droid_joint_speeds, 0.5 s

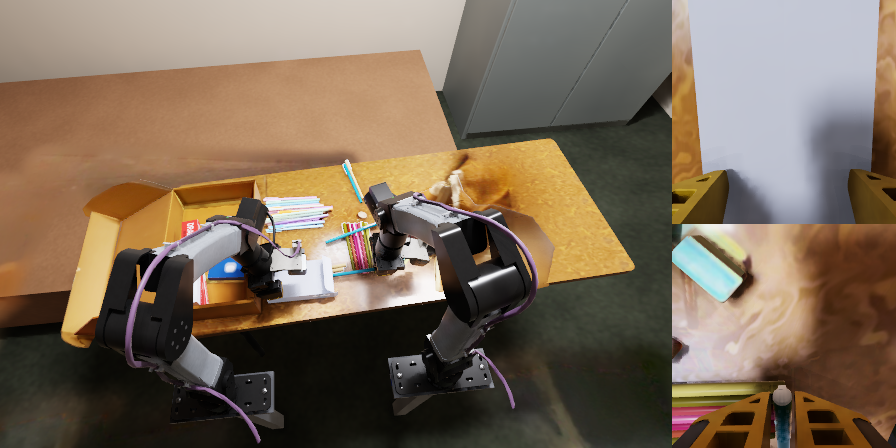R joints 16 94 52 -47 -5 105, 251 -146 36, -1 8 -100, -100 -1 1, 8. L joints -16 93 49 -42 18 73, 245 105 42, -1 -31 -95, -100 1 1, 60. Camera -128 -14 854, 53 -3 -85, -10 -99 -2

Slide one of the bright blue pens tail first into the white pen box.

[0.33, 0.13, 0.14, 0.01, 0.02, 0.32, 0.97, 0.00, 0.00, 0.00, 0.00, 0.00, 0.00, 0.35]
